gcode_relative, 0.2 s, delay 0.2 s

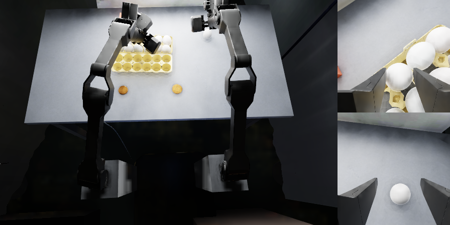R 637 -226 93, 63 7 -78, 12 -99 0, 59. L 600 48 56, 49 -37 -79, -68 -73 -7, 33. Camera -10 -16 841, 30 -2 -95, -5 -100 0

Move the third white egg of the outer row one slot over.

T1 G91 G1 X0.0 Y0.0 Z0.0 A0.0 B0.0 C0.0 S58.3
T2 G91 G1 X-0.3 Y-0.7 Z0.4 A-0.1 B0.0 C-0.1 S46.2
